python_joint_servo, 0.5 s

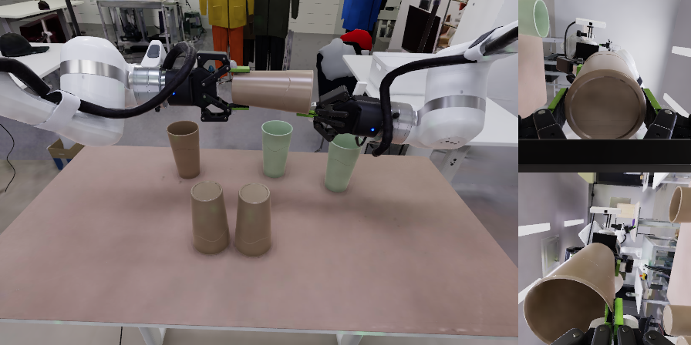R joints 10 0 -1 -133 101 96 -46, 500 -90 285, 8 99 7, 7 7 -100, 4. L joints -40 -3 25 -127 -100 109 34, 506 30 327, 8 -100 -2, 7 -1 100, 70. Camera -79 4 555, 79 -1 -61, 1 -100 3
right.servo_j([0.170, -0.006, -0.026, -2.327, 1.769, 1.682, -0.805])
right.gripper.move(0.004)
left.servo_j([-0.703, -0.054, 0.435, -2.209, -1.753, 1.898, 0.595])
left.gripper.move(0.070)

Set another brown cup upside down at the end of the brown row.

right.servo_j([0.137, -0.032, -0.064, -2.348, 1.709, 1.647, -0.790])
right.gripper.move(0.038)
left.servo_j([-0.688, -0.063, 0.439, -2.217, -1.738, 1.884, 0.593])
left.gripper.move(0.030)
